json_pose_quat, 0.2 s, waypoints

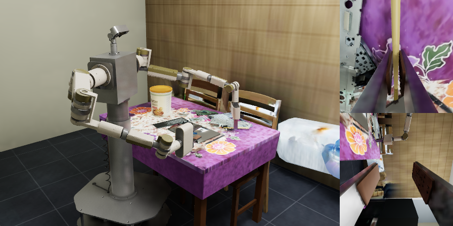R 599 -260 255, 29 96 -1, 0 1 100, 50. L 709 371 49, 8 3 -100, 28 -96 0, 8. Camera 932 -1621 863, -32 89 -34, 94 34 0
{"right": {"position": [0.599, -0.260, 0.255], "rotation": [0.106, 0.105, 0.701, 0.697], "gripper": 0.050}, "left": {"position": [0.709, 0.371, 0.049], "rotation": [0.008, -0.989, -0.139, -0.040], "gripper": 0.008}}

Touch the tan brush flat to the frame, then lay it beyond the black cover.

{"left": {"position": [0.708, 0.372, 0.058], "rotation": [0.011, -0.989, -0.141, -0.040], "gripper": 0.003}}
